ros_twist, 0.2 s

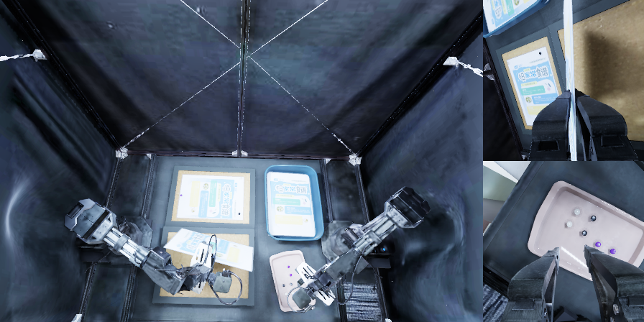R -184 -248 130, -20 24 -95, 77 64 0, 26. L -94 80 266, 39 -37 -84, -84 22 -49, 1. Camera -211 11 1238, 44 -2 -90, 2 -100 3

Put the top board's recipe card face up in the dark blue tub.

right_twist: {linear: {x: 0.000, y: 0.000, z: 0.000}, angular: {x: 0.00, y: 0.00, z: 0.00}}
right_gripper: {position: 0.026}
left_twist: {linear: {x: 0.168, y: -0.161, z: 0.088}, angular: {x: 0.10, y: 0.43, z: -0.80}}
left_gripper: {position: 0.000}
